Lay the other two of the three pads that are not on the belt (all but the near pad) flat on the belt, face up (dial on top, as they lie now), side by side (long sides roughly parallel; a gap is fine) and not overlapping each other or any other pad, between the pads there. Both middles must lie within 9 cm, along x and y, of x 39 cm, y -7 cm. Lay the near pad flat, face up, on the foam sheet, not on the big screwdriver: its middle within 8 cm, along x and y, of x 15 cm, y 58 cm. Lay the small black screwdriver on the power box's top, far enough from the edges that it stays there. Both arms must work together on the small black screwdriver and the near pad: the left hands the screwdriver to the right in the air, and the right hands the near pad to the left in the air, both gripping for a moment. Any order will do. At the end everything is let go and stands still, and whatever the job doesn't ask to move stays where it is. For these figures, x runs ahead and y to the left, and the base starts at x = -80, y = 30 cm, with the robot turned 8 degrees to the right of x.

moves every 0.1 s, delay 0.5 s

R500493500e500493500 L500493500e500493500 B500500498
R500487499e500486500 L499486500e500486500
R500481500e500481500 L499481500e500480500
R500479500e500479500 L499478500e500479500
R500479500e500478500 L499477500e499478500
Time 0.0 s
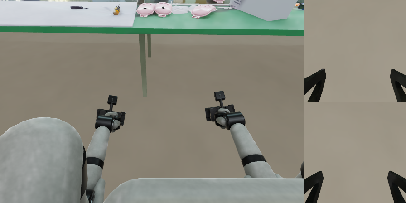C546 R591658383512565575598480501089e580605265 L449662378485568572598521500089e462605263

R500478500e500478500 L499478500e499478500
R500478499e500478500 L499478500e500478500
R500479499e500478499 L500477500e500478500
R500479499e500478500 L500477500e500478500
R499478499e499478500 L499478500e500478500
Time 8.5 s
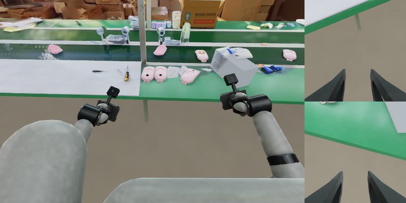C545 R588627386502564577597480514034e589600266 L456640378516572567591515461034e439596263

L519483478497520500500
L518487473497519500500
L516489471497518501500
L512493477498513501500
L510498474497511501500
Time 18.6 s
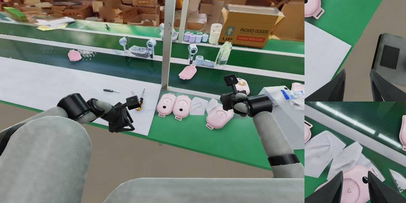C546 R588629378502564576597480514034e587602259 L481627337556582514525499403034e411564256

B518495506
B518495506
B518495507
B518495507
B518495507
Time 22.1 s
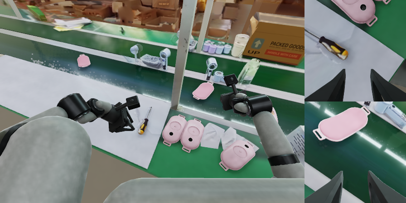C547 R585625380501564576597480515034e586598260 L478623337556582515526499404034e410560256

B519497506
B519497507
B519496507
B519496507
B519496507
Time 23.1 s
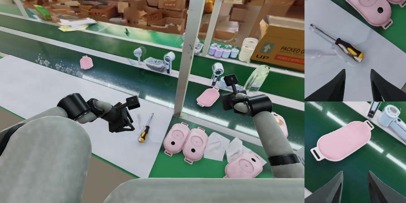C546 R587628383501564576597480516034e589601264 L480626341555582515527499404034e412563259

B509499502
hold
hold
hold
hold
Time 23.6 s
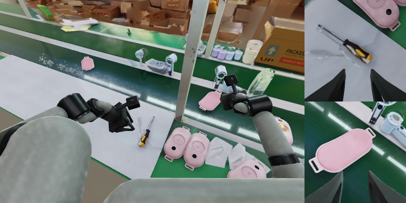C545 R586634382502564576597480514034e586606262 L479631341556582514525499403034e410568259

L494499513500503502500
L488499527499507505500
L485495537500508506500
L495490526502506502500
L494492524501506502500
L490498527499508505500
L485497536500508506500
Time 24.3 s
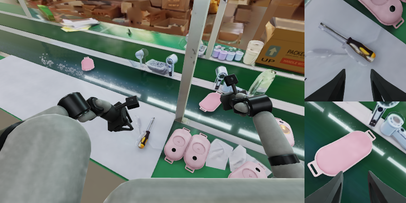C545 R586634381502564576597480514034e586606262 L476633344552585509521498402034e411569262

L496492524501506503500
L495495522501506503500
L489500525500509505500
L484499533500509507500
L485497532501512507500
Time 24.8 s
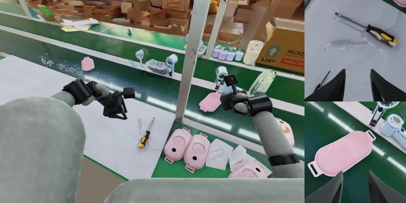C545 R586634381502564576597480514034e586606262 L470633357547588503510499400034e416571271

L485499531502514508500
L488501521501510506500e516486524
L487502516502511506500e515484521
L480504517503514508500
L475507515504515510500
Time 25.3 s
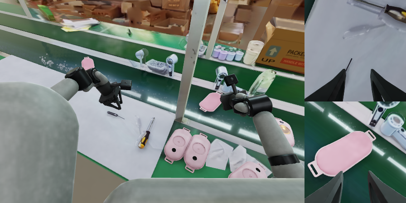C545 R586634381502564576597480514034e586606262 L462633370537593498495500400034e423571282

L481507510503513508500
L489505506502509505500
L495506505502505503500
L497508505503504502500e510493509
L498509504502503501500e510493509
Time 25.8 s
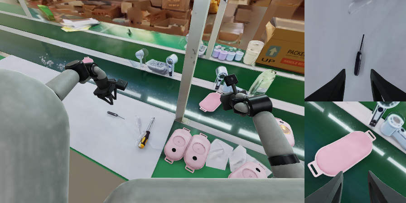C545 R586634381502564576597480514034e586606262 L449637380520598493470500405034e433566294

L497506503501503502500
L501504504502503501500
L501504504
L500504503501502500500
L500505502
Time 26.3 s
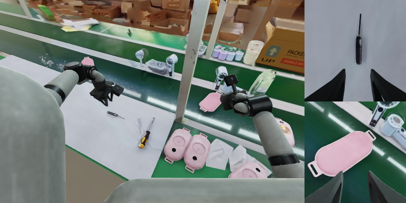C545 R586634381502564576597480514034e586606262 L444643381512599494460499408034e438565299

L502503504501502500500
L503500504
L504498503
L503497503
L502497502
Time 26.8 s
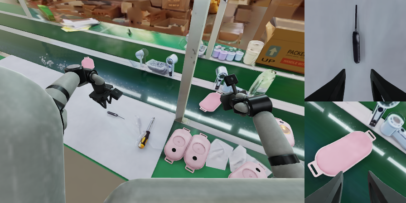C545 R586634381502564576597480514034e586606262 L442646381510599494457499410034e441565301

L502498502
L501498502
L501498502
L501498501
L501498501
hold
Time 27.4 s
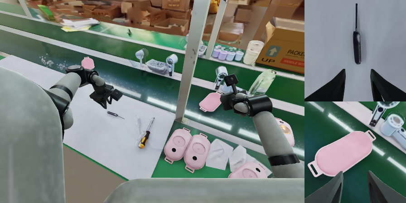C545 R586634381502564576597480514034e586606262 L442647382509599494456499410034e443565302

hold
L500510499505497498500
L499518498509495496500
L492522492507495497500
L486528485501495499500
L493527487498497500500
L498521492
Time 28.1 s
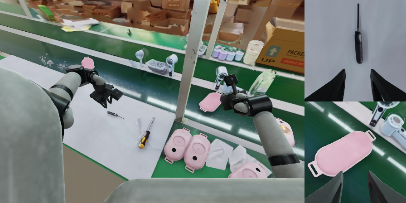C545 R586634381502564576597480514034e586606262 L444646383510599497456502410034e443565302

L502516493499499499500
L503516493
L500517491
L502518491
L502518492
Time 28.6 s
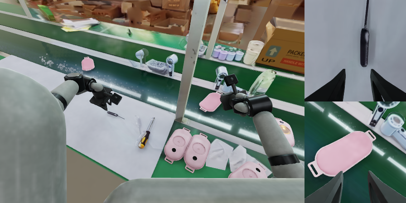C545 R586634381502564576597480514034e586606262 L441652384513599508461513409034e438568298

L501516492
L503513491
L503511491498500499466
L500511491498500499466
L500511491498500499481
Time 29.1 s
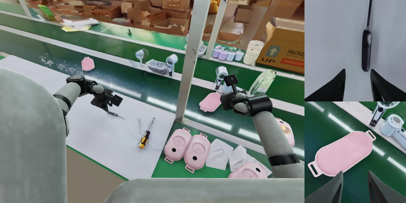C545 R586634381502564576597480514034e586606262 L442655384513599509461514409034e441569299

L501510491
L501508493
L499504496
L498500499
hold
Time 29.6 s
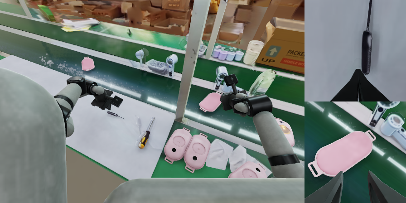C545 R586634381502564576597480514034e586606262 L442656384514599509461514409000e442570300

hold
hold
L499494499
L499489499
L495485498500499501500
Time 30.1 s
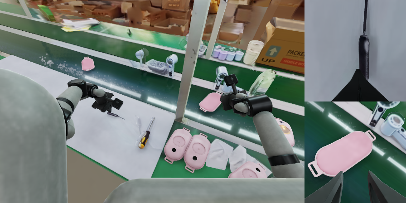C545 R586634381502564576597480514034e586606262 L442659383514599508461513409000e442571299

L491483497500497502500
L491487499
L492492500
L497494501500500501535
L497495501500500501535
L498495502500500501526
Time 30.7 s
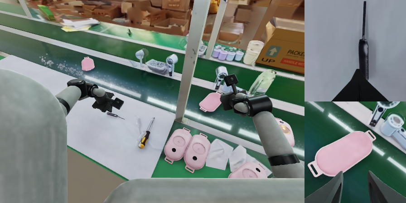C545 R586634381502564576597480514034e586606262 L443656381515599507462513408000e439570297

L499495502500500501507
L499496502
L500496502
L500495503
L500500503
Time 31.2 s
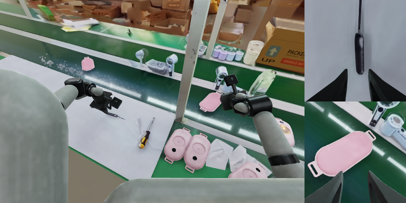C545 R586634381502564576597480514034e586606262 L442655380514599507462512408031e436569295

L500505503
L501507502
L505507503
L505506502
L504507500
L504508501
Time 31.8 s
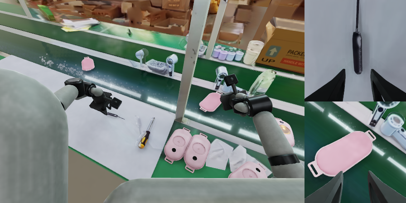C545 R586634381502564576597480514034e586606262 L440656380513599506463511408035e436569296

L504509500
L506507499
L507504499
L504503498
L502503498
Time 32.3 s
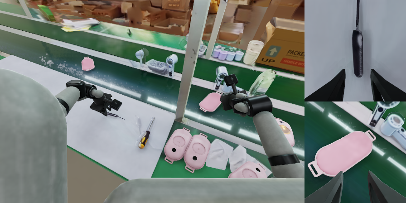C545 R586634381502564576597480514034e586606262 L440659381512599507463511408035e440570298

L501504497
L503504497
L503503497
L501504497
L501504496
L503503497
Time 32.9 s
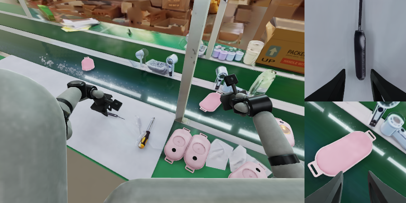C545 R586634381502564576597480514034e586606262 L440660381512599508462512408035e442571299

L501502498
L500503497
L502502498
L502502497
L501501498
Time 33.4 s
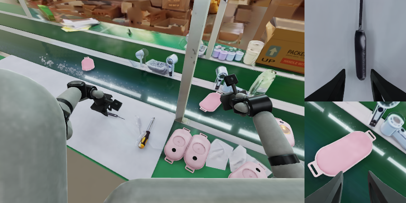C545 R586634381502564576597480514034e586606262 L440660382513599508462512408035e442571299

L501502498
L501501498
L501501498
L501501498
L500501498
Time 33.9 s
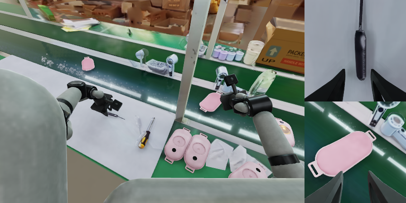C545 R586634381502564576597480514034e586606262 L441660382513599508462513408035e442571299

L500501498
L501501496499500499495
L501502495499500499495
L501502496500500500467
L501501497500500500471
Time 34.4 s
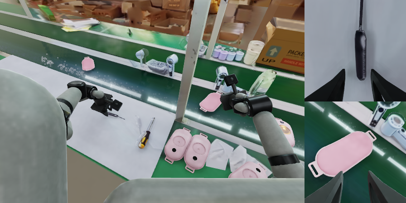C545 R586634381502564576597480514034e586606262 L441660382513599508462513408035e442571299

L501501500500499500485
L502500500501499499488
L501499500501500500488
L500500499500500500488
hold
hold
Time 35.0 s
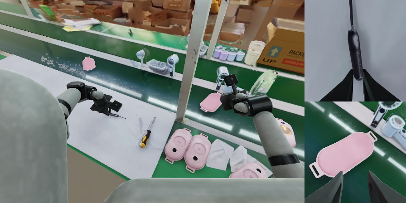C545 R586634381502564576597480514034e586606262 L441660380513599507462512408013e441571298

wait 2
R489497490499496502500 L501490500
R477496480498491505500 L501481500
R472496475497489506500 L498474500
R475499474496489505500 L495463505503499501490
R473498474496488505500 L492456504505498501490
R474497474496489505500 L494453503505498501490
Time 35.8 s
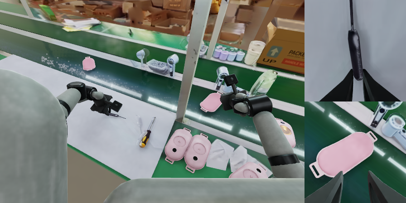C545 R585633380501565576597481516034e587606260 L441660380514599508464512408013e438570297

R474497474496489505500 L501459497508497501490
R473497475496489504500 L510464492511496500490
R473498475496489504500 L513469489511496499490
R473497477495488504500e514490494 L511474486510495499490
R472497477494488504500e515488497 L514479482510495499490
